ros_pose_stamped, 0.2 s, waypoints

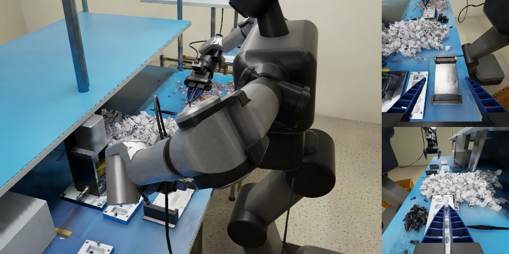R 329 -275 94, 6 94 -34, 100 -6 0, 7. L 238 240 111, -5 -74 -67, -100 7 0, 102. Camera -49 917 755, 26 -81 -54, -95 -30 0
right_pose: {position: {x: 0.3286, y: -0.2753, z: 0.0941}, orientation: {x: -0.597, y: -0.559, z: -0.419, w: 0.395}}
right_gripper: {position: 0.0073}
left_pose: {position: {x: 0.2379, y: 0.2397, z: 0.1113}, orientation: {x: 0.621, y: -0.669, z: 0.279, w: 0.298}}
left_gripper: {position: 0.1018}

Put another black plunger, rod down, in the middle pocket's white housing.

right_pose: {position: {x: 0.3283, y: -0.2745, z: 0.0871}, orientation: {x: -0.596, y: -0.558, z: -0.420, w: 0.397}}
right_gripper: {position: 0.0008}
left_pose: {position: {x: 0.2378, y: 0.2395, z: 0.1113}, orientation: {x: 0.621, y: -0.669, z: 0.279, w: 0.298}}
left_gripper: {position: 0.1021}
